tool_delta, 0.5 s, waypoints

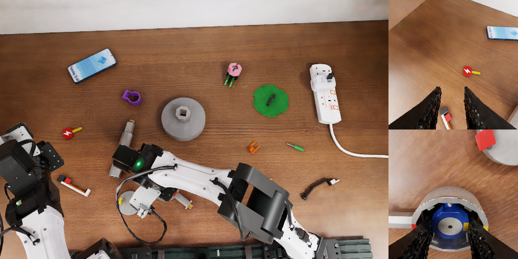R -94 880 160, 3 100 0, -80 2 60, 39. L -399 730 225, -41 65 64, 84 0 54, 31. Camera 906, -1 94 35, 100 1 0

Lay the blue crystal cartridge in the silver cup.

R501498501498502500487 L500500500500500500499
